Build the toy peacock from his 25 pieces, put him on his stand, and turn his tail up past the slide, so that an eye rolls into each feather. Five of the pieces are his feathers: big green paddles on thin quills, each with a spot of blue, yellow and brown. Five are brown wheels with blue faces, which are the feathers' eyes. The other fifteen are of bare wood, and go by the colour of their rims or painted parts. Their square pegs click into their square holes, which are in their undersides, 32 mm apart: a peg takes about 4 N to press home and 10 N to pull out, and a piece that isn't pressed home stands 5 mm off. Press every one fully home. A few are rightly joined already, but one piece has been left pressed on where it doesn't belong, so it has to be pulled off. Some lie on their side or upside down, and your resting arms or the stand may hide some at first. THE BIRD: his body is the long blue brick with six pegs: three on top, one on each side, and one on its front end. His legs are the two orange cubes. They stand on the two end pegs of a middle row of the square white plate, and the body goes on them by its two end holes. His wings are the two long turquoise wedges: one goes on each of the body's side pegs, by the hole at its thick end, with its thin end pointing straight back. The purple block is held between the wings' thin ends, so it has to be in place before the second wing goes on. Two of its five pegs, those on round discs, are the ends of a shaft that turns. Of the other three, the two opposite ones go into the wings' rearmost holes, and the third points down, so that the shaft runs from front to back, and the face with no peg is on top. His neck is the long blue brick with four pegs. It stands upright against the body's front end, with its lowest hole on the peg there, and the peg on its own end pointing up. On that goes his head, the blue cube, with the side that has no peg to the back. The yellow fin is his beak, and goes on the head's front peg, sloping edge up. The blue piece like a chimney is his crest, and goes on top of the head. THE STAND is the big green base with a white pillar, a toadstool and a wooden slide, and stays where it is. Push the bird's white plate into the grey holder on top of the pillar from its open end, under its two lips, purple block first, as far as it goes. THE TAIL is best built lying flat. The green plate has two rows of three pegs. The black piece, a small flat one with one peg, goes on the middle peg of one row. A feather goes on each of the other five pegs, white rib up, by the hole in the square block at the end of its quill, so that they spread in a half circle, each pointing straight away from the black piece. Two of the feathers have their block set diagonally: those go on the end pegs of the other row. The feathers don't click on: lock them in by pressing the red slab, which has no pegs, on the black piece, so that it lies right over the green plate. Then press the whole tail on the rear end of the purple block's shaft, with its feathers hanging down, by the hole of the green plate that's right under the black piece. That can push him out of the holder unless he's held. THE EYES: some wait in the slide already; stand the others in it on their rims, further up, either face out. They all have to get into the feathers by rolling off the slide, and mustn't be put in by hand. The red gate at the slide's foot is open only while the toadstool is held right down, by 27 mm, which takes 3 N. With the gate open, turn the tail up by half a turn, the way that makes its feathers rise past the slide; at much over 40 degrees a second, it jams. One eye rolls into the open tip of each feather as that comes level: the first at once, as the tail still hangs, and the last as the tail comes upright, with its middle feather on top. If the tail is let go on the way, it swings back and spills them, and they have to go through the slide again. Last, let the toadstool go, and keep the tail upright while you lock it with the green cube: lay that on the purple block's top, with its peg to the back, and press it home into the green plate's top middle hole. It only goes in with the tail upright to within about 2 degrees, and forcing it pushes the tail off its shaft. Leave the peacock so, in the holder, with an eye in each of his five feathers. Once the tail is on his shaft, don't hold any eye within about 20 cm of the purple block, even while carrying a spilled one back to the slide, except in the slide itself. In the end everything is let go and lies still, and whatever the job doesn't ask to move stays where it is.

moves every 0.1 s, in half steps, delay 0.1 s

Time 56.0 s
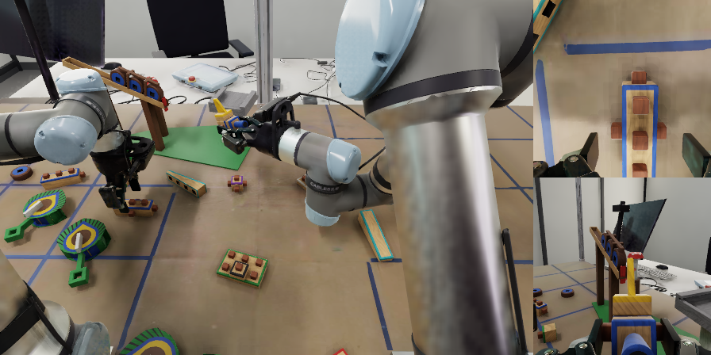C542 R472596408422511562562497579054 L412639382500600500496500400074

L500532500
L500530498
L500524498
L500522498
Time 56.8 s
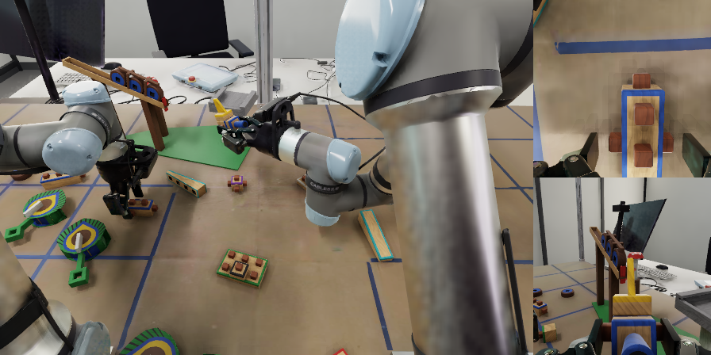C542 R472596408422511562562497579054 L412644382500600500496500400074

L500504500
L500504500500500500460
L500502500500500500460
L500502498500500500460
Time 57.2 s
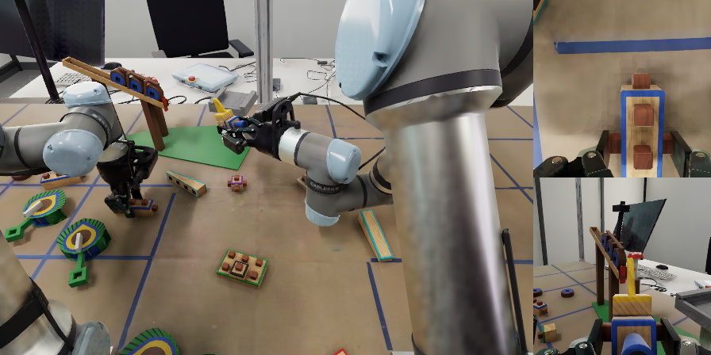C542 R472596408422511562562497579054 L412644382500600500496500400054

L500502498500500500460
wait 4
L500492498
L500484498
L500474498
L500466500
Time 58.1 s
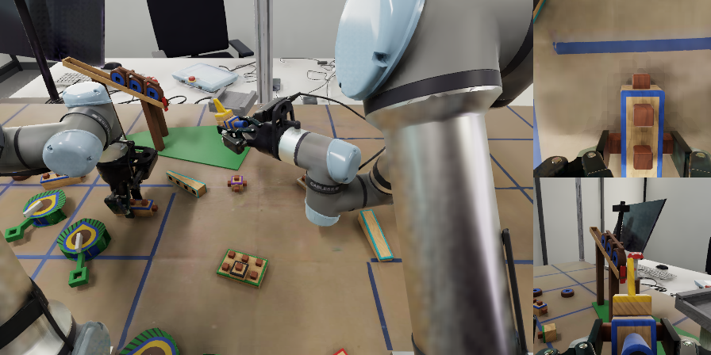C542 R472596408422511562562497579054 L412643381500600500496500400054

L500460502
L500460502
L500468502
L500478502
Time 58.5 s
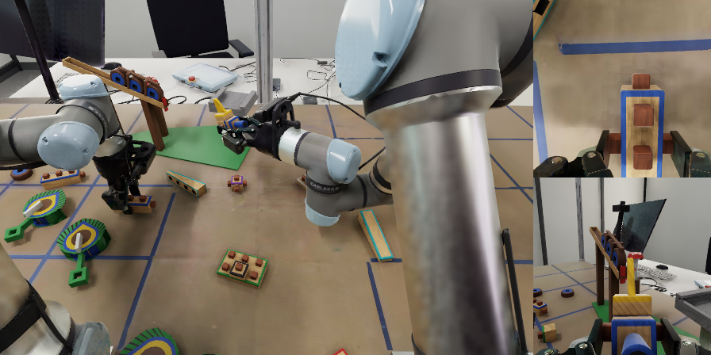C542 R472596408422511562562497579054 L412639381500600500496500400054

L500486502
L500490502
L500494502
L500496502
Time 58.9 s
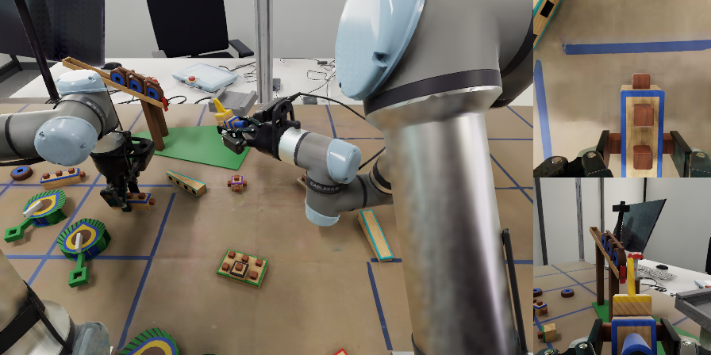C542 R472596408422511562562497579054 L412638382500600500496500400054

hold
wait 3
R468514466
R415536399
R388546363
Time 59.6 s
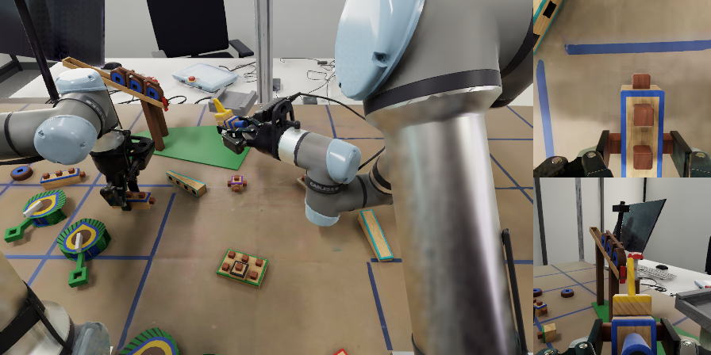C542 R470596406422511562562497579054 L412637382500600500496500400054

R403542377
R433530411
R463518446
R482510472
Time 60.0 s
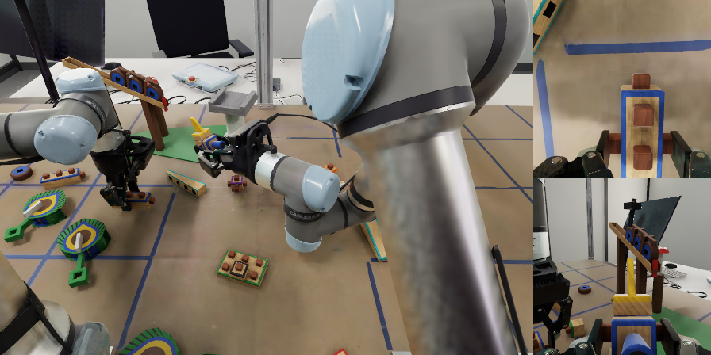C542 R459601392422511562562497579054 L412637382500600500496500400054

R492506488
hold
R504500506
R506498510
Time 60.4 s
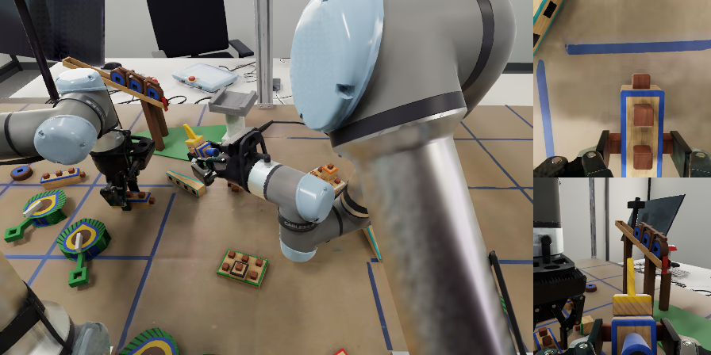C542 R457602390422511562562497579054 L412637382500600500496500400054

R508496510
R508496510
R504496508
R502496504
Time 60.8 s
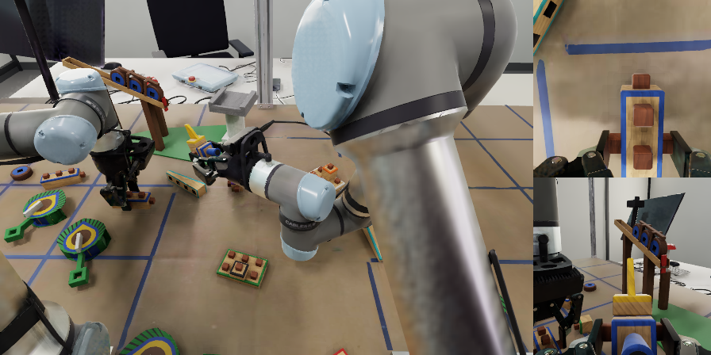C542 R458602391422511562562497579054 L412637382500600500496500400054

R500496502
hold
hold
hold
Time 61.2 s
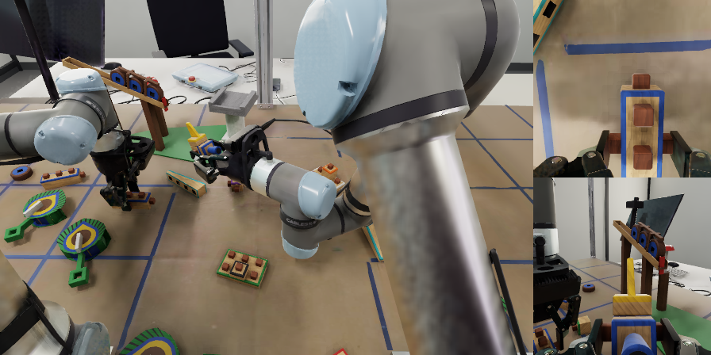C542 R458602391422511562562497579054 L412637382500600500496500400054

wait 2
L506494514500498498490
L523484554498492494490
L549470603496484488490
L578456651494478484490
L600448677490472480490
L608448675490472480490
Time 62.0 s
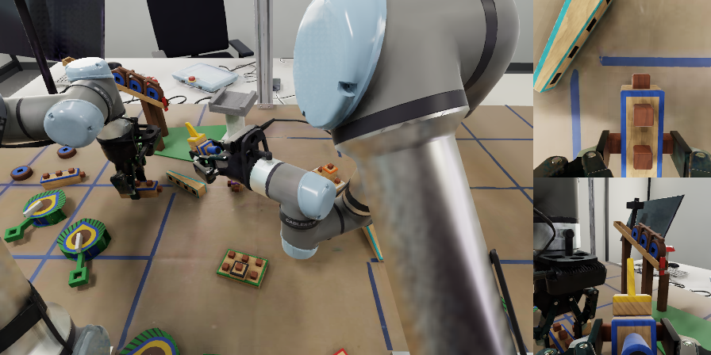C542 R458602391422511562562497579054 L419634395505600498502498400054

L596456645490476484490
L569470599494484490490
L543482560496490494490
L522490530498496496490
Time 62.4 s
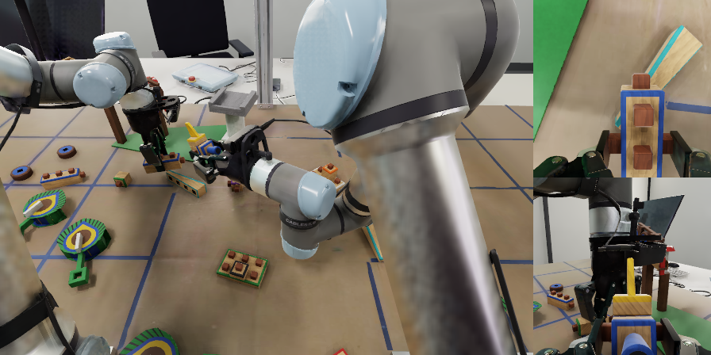C542 R458602391422511562562497579054 L429629412511599495512494401054

L510494514
L506496506
L502498504
hold
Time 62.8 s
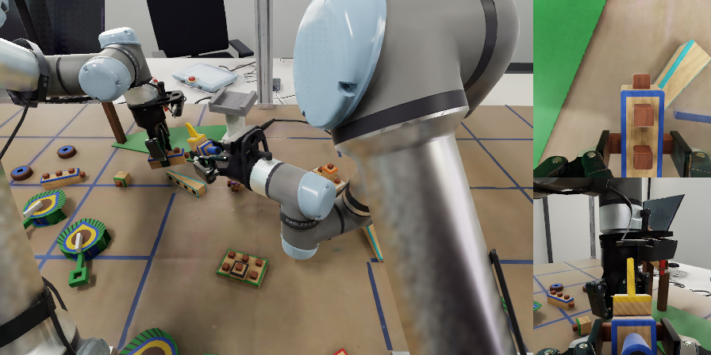C542 R458602391422511562562497579054 L430628413512599495512494401054

hold
L506500502500498502490
L520498508500496502490
L546496515498492504490
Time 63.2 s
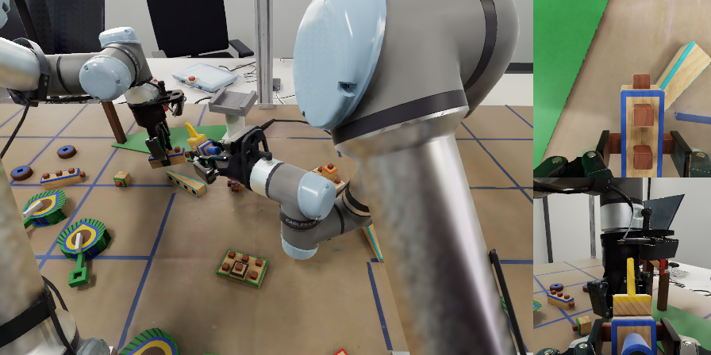C542 R458602391422511562562497579054 L431628413512599495512494401054

L576494525498486506490
L612492533498480506490
L646492536498476508490
L678490536498470510490
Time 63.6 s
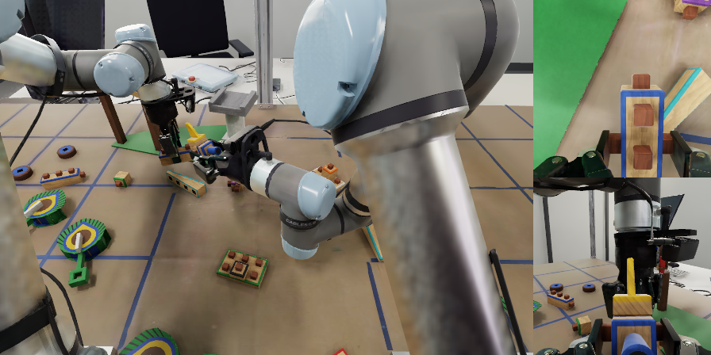C542 R458602391422511562562497579054 L441627417510599495519493402054

L708490532498468510490
L732490523500464512490
L752490511500462512490
L766492495502460510490
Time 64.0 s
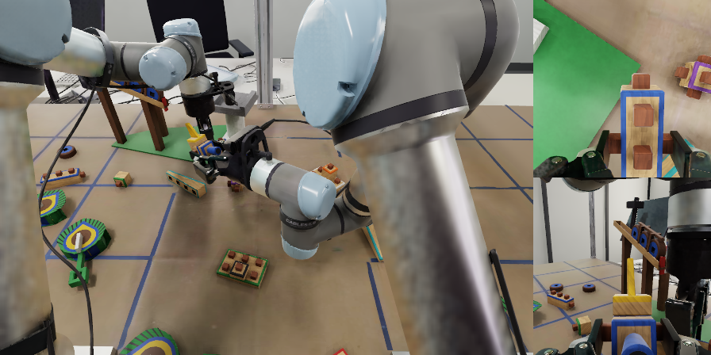C542 R458602391422511562562497579054 L466626421507600495532494406054

L708494490502470508490
L710496476502470508490
L712496464504470506490
L723498452504468506490
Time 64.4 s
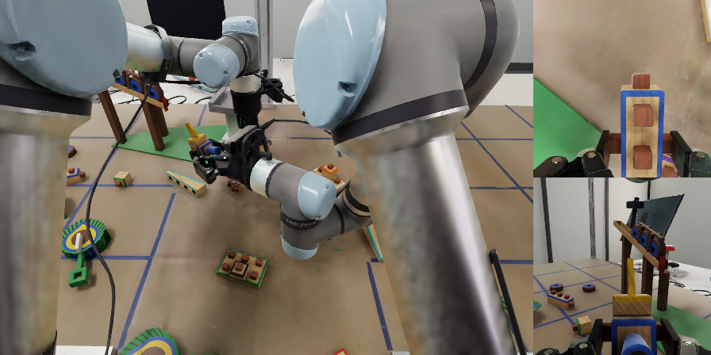C542 R458602391422511562562497579054 L497625418503600497547496412054

L727498439504468506490
L715500432504468506490
L691500432504472504490
L655500438504478504490
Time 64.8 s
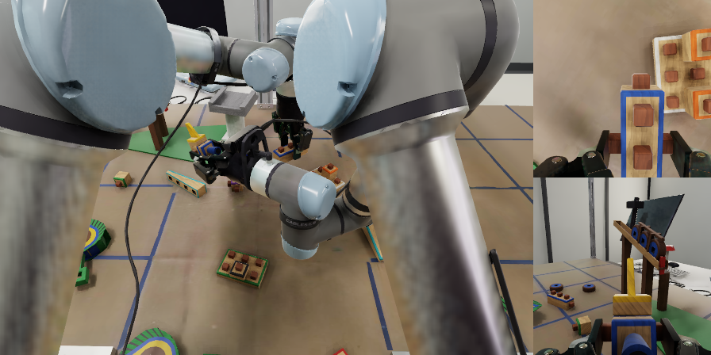C542 R458602391422511562562497579054 L521625412501600499557498418054

L613500451504484502490
L572502467502490502490
L542502480502494502490
L520502490
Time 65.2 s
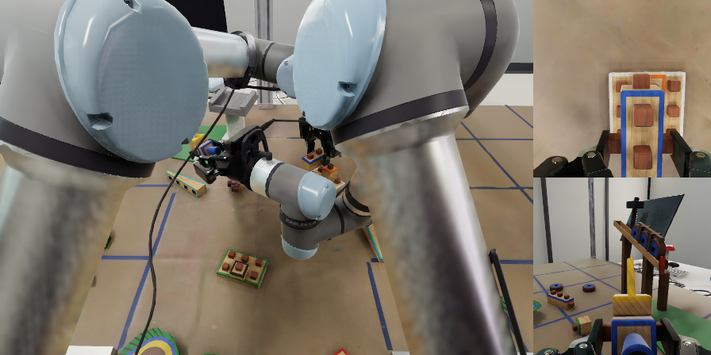C542 R458602391422511562562497579054 L534625407501600500562500422054

L508502496
hold
hold
hold
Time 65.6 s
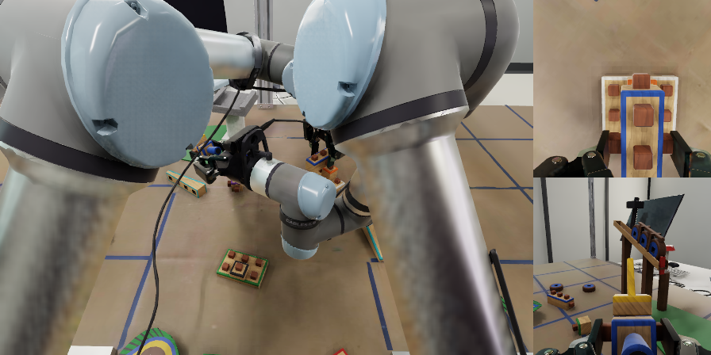C542 R458602391422511562562497579054 L535625406500600501563500422054

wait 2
L500504498
L502506498
L504510496
L504512496
L504512496500502502490
L502512496
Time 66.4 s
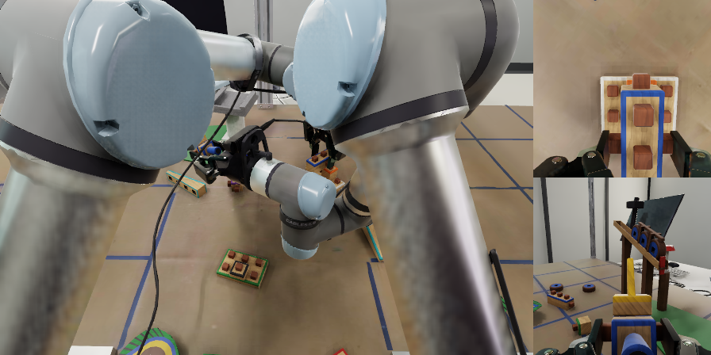C542 R458602391422511562562497579054 L535626406500600501562501422054

L502512496
L502508496
L502508498
L502508498
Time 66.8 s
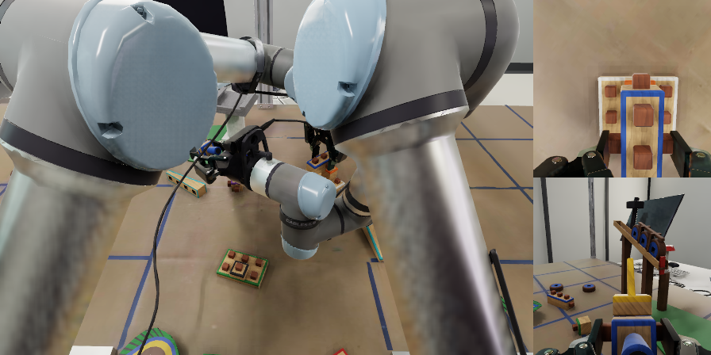C542 R458602391422511562562497579054 L535627405499600501562501422054

L500508498
L500508498
L500510500
L500510500
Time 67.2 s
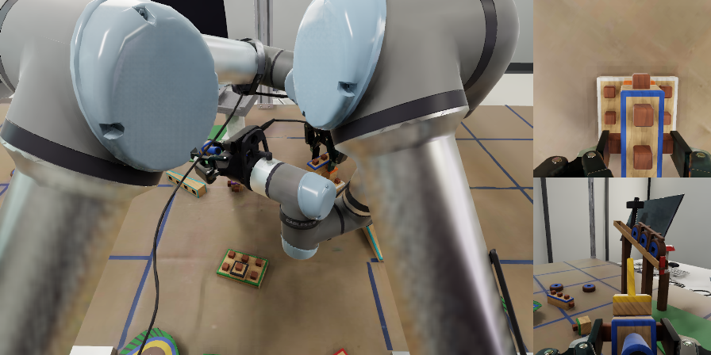C542 R458602391422511562562497579054 L536628405499600501562501422054

L500508500
L500508500
L500508500
L500508500
